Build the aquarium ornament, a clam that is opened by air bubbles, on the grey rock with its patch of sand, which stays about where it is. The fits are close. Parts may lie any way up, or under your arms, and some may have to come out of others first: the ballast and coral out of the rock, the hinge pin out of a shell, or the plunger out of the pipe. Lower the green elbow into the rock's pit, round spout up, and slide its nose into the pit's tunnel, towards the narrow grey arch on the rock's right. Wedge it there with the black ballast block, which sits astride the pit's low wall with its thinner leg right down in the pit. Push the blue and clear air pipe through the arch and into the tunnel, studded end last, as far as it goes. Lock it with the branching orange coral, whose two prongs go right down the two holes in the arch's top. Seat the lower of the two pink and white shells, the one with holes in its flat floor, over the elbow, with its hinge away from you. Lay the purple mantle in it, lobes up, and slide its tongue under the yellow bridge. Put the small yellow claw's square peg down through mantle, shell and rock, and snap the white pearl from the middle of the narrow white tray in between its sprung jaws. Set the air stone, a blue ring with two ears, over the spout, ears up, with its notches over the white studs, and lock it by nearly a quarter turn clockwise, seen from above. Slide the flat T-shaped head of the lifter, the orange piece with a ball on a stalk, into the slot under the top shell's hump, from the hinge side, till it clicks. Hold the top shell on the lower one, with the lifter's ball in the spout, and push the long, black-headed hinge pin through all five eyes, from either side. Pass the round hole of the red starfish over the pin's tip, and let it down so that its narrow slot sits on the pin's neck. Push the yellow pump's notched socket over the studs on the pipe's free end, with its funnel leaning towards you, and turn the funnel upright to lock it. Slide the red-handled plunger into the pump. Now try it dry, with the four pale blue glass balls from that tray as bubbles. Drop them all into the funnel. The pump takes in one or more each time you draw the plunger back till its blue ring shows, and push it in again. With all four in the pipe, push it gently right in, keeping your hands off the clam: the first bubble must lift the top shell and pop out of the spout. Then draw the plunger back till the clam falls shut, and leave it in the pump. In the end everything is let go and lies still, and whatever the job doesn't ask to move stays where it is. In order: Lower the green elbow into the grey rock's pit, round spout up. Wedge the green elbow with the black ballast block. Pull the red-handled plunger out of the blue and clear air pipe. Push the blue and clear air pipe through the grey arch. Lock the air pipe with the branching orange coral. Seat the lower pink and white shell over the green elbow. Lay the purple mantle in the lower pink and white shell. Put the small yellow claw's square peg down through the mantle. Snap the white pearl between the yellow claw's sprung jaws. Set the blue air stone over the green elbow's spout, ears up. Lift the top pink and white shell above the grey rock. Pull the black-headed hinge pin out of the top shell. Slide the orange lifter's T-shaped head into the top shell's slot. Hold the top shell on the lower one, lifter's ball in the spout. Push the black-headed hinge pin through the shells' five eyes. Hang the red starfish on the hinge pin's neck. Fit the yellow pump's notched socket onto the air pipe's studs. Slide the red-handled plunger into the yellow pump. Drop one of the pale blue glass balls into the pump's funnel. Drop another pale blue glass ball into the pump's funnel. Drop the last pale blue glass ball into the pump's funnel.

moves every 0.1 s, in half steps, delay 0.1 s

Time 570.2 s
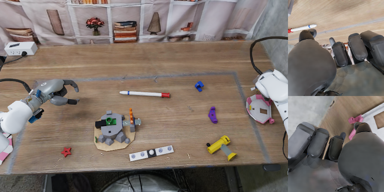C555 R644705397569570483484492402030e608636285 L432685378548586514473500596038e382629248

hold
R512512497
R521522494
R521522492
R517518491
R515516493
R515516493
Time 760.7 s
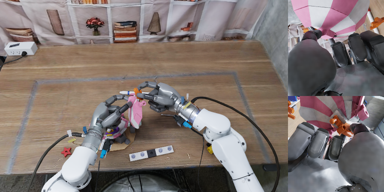C555 R497653360402489481522451415014e587662249 L490658355593494536473555579021e418660218

L500500500500500500513
R502494500
R502494500
R502494500
R502496502
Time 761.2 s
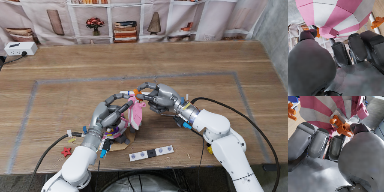C555 R497654360402489481522451416014e587662249 L490658355593494536473555579036e418660218

L487504493
L475504490
L479504490
L483502492
L483500491
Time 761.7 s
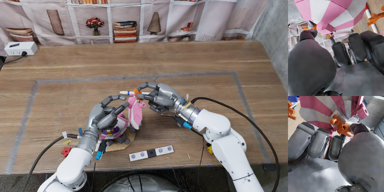C555 R497653360402489481522451416014e587662249 L486658354593494537472555579036e417659216

L483500492
L485500493
L487500493
L487500493
L487500493
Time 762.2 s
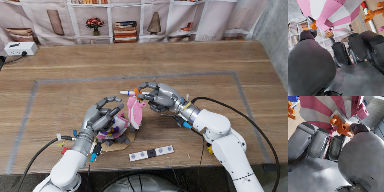C555 R497653360402489481522451416014e587662249 L482659352593494537472555579036e415657213

L491500493
L496500496
hold
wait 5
R527478510490490503500 L501462514504514504500
R554454521481480506500 L500424526507528509500
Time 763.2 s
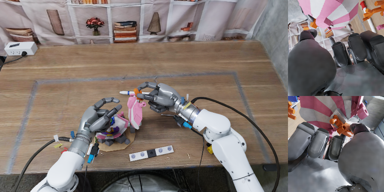C555 R498653360403487480524450417014e588662250 L481658351594494534474555579036e413656214

R561448537479478506500 L491406539513530513500
R547456538479478508500 L488418543515530513500
R524478526488488505500 L491454529509518509500
R510488525486486505500 L487466533509518509500
R500492520477476508500 L497466534507530509500
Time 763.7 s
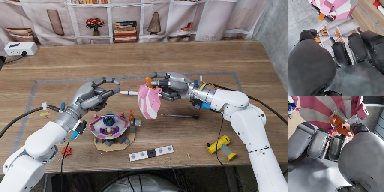C555 R507643365409476466541440432014e593657267 L481642357599500510491547588036e402653231

R488498527475472508500 L490462547511532511496
R474506526475472508500 L490466547513532511500
R452520520473472510500 L492480545511532511500
R436528519473474510500 L494490546511532513500
R429538514477476506500 L496500542509528511500
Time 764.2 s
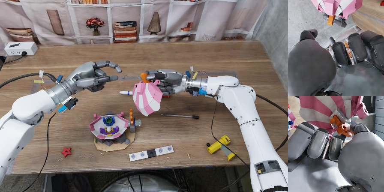C555 R502644370422460452561433458014e589651285 L480635366598509480515539591034e397648252

R431542510482480504500 L497506538507526509500
R437538507484484505500 L499508532507522507500
R464524503490492501500 L499518538507524507500
R488510501e503488512 L499528538507528509500
Re513490507 L499522532505518506500
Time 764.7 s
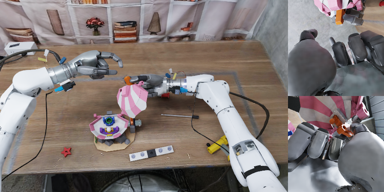C555 R489651372430450448568431475014e578648297 L480637373589519458534534588034e401643272

R496508498 L500518524504512504500
R494506496 L501522516502512504500
L501524516502510504500
L501518514502508502500
L501516512502506502500
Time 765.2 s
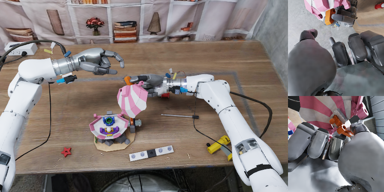C555 R489651372430451448567431475014e580647298 L479642377583524449543532584034e408639285

L501518510502506502500
Re511490507 L501516510500506502500
Re511490507 L503516510500506502500
R498504500 L503510508
L502506504
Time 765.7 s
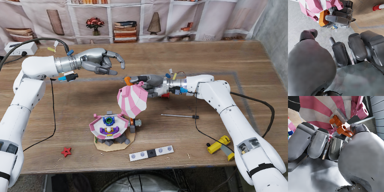C555 R489652372430451448567430475014e581646298 L479645379579526445547531583034e412637291

R502496502 L500504502e496490506
R502496502 L502504500e496490506
L502508500
L502506500
hold
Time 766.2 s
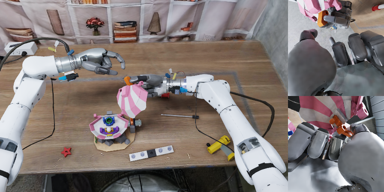C555 R489651372430451448567430475014e581646298 L480646379579526445547531582034e411636292

hold
hold
hold
hold
L513504489
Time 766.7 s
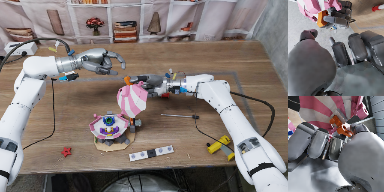C555 R489651372430451448567430475014e581646298 L480646379579526445547532582034e411636292

L524508480
L524510476
L520510480
L517508483
L517508485
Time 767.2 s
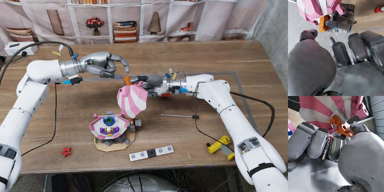C555 R489651372430451448567430475014e581646298 L484647376579526445547531583034e410639288

L515506487
L513506489
L513506489
L513506489
L513504491
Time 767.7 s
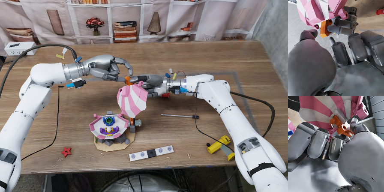C555 R489651372430451448567430475014e581646298 L487648373579526445547531583034e410640286

L506504495500502500474
L502502496500502500474
L502502496500502502494
L502504496
L502504496
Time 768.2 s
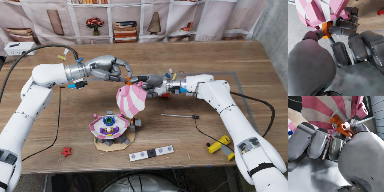C555 R489652372430451448567430475014e581646298 L488648373579526445547531582012e410641286

L502502498
hold
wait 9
R500500500500500500521
R500500500500500500521
R500500500500500500512
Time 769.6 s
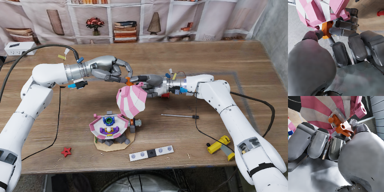C555 R489651372430451448568431475024e581646298 L488649372578527444548532582012e410640286

R500506500 L496488506
R500506500 L496490506
R500506500 L496492506
R500506500 L498496504
R506508504 L498498502
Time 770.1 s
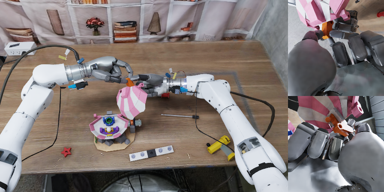C555 R489651372430451448568431475029e581645299 L488649372578527444548532582012e410641286

R513512509
R519514516
R521516516
R515512513
R513512511
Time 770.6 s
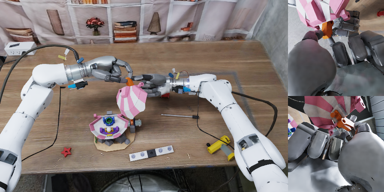C555 R492654374430451448567431475029e581644301 L488649372579527444548532582012e410641286

R511510509
R511510509e505482516
R509508509e505482516
R511514509
R509512507
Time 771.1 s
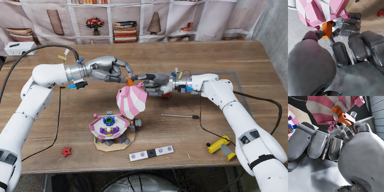C555 R495656377430451448568431475029e581641303 L488649372579527444548532582012e410641286

R507506507
R504504502
hold
hold
hold
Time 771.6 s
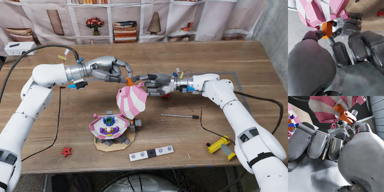C555 R497657378430451448567430475029e582640304 L488649372579527444548532582012e408640285

hold
R514508503513502491500 L488520499493496511500
R527516508524504482500 L474540500484492523500
R535520511528506476500 L470550495480494528500
R533520509528504476500 L475550492480494528500
R534518507530504478500 L475550492480494528500
R534518507530506478500 L472550494482494529500
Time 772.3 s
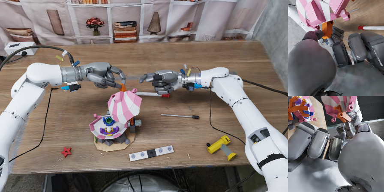C555 R504662380422475443554427458029e588638302 L481659373576534445534552579012e403637283

R534520505528506476500 L474548496480494528500
R532518505528504476500e544484482 L474548494480494528500
R532516507530504478500e542484481 L474548494480496528500
R530520505528504478500 L472548494480496528500
R530522503528504476500 L472548496480494528500
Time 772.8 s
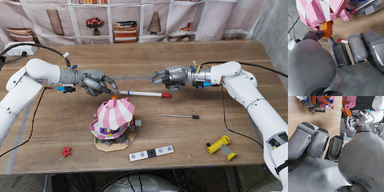C555 R512667383417508445536432436029e598635298 L473672372570542443513571569012e399632284

R532522503528504476500 L472548496480494528500
R532518505530504478500 L474548494480494528500
R530518505528504478500 L474548496480494528500
R530520505528504478500 L486530495487496517500
R532518505528504478500 L500510496496500506500
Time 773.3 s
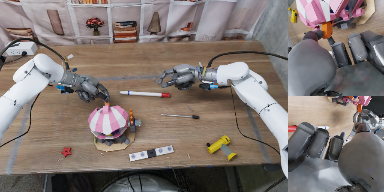C555 R521673385420538455519445419029e606633291 L466684372563549440491582556012e400628288

R532520503528506478500 L502502496
R532520503528506476500
R528520500528504476500
R528518502528504478500
R528520502528504478500 Le494488503
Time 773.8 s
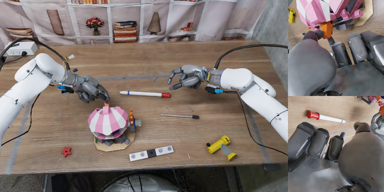C555 R531678388430567475504468405029e613629284 L466684371563549439490583555012e400627289

R530522503528504478500 Le494486503
R514512497515502487500
R512510497513502489500
R520512504517502485500
R522514502515502485500
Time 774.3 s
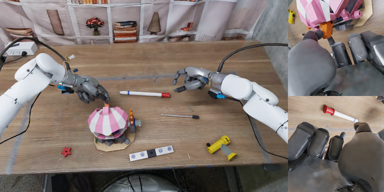C555 R536682389439579489498484401029e617627279 L466684371562549439490583555012e400626289

R510510499509502493500e503506486
R508508499506502495500e501508486
R510508501509502493500
R512506503511502493500
R512508501511502493500
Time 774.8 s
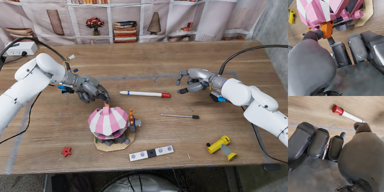C555 R539684390446584497495494400029e618627276 L466684371562549439490583555012e399626290

R514508501511502491500
R510506499507502493500
R504504498
Re499508494
hold
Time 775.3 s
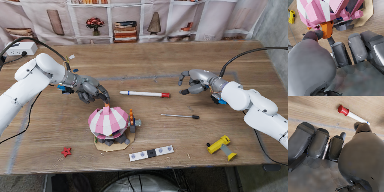C555 R541685390450587503494500400029e619627275 L466684371562549439490583555012e399626290

hold
R504500500
hold
hold
hold
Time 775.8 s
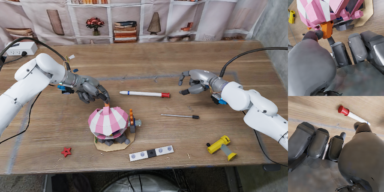C555 R541685390450587503494500400029e619628274 L466684371562549439490583555012e399626290

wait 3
L500508502
L500514502498500498500
L500512500
L500514498
L500516498
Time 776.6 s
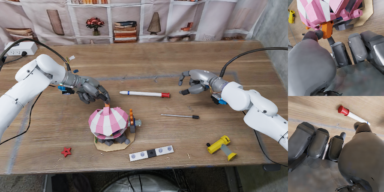C555 R541685390450587503494500400029e619628274 L466686372563548439490583555012e400626290

L500516500
L500516500498502500500
L500516500
L500514500
L498508500
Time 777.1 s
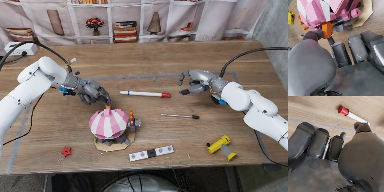C555 R541685390450587503494500400030e619628274 L466689372562548438491583555012e401627290

L500504498
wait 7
L498500500
L494502499
L494502499500500504500
L494504501499500508500
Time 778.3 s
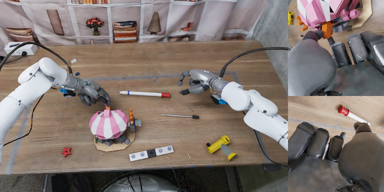C555 R541685390450587503494500400030e619628274 L465690371562548438490583554012e401627290

L500504500501500512500
L504506498505500512500
L504506496507500511500
L503506494509500507500
L503506494512500505500
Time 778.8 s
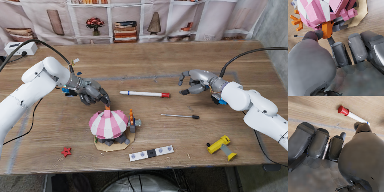C555 R541685390450587503494500400030e619628274 L466691372558555440483580558012e401627290

L501504494512500503500
L502500496508502501500
hold
hold
hold
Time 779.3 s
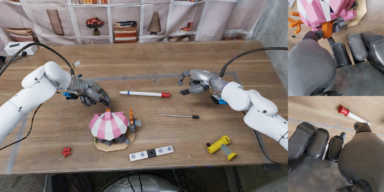C555 R541685390450587503494500400030e619627274 L466692371556560443482576562012e398628287

hold
R521518488
R540534473
R545540472
R545540472496502498505
R547540468496502498505
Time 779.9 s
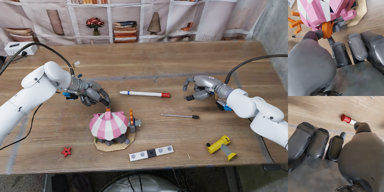C555 R547691386450587503494500400030e621626270 L466692371556560443482576563012e398628287

R544536474e504508472
R543538472e501514470
R544536474
R548534476498502498500
R529522484
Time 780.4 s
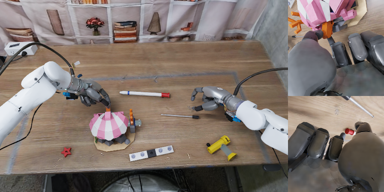C555 R558701378452587502493499400033e622626264 L466692371556560443482576563012e398628287

R521516490e497514486
R519514490e495518484
R523516488
R521512492
R517510493
